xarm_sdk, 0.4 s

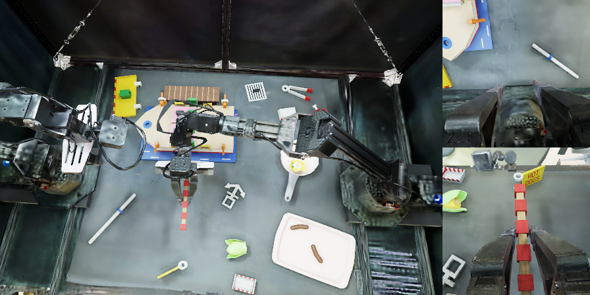R -72 85 110, -86 -2 -51, -3 100 2, 14. L 9 276 235, 0 -17 -99, -100 -1 0, 36. Camera -208 -18 899, 35 2 -94, 6 -100 0
right.set_servo_cartesian([-72.4, 84.9, 109.6, 178.2, -59.2, -176.6])
right.set_gripper_position(196)
left.set_servo_cartesian([9.5, 276.3, 235.3, 180.0, -9.6, -89.6])
left.set_gripper_position(486)

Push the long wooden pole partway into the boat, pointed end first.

right.set_servo_cartesian([-57.1, 86.5, 98.9, 179.6, -58.7, -178.0])
right.set_gripper_position(0)
left.set_servo_cartesian([9.5, 276.4, 235.3, 179.9, -9.7, -89.5])
left.set_gripper_position(492)
